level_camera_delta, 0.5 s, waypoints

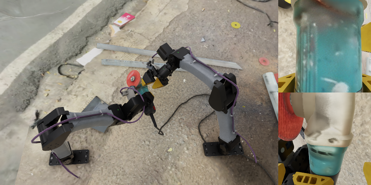R 46 774 440, -69 63 -35, 57 77 27, 93. L 30 817 382, 48 55 68, 61 -77 19, 61. Camera 945, -1 89 46, 100 1 0

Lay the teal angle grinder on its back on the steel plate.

R543443519497501501500 L418454483497487507459
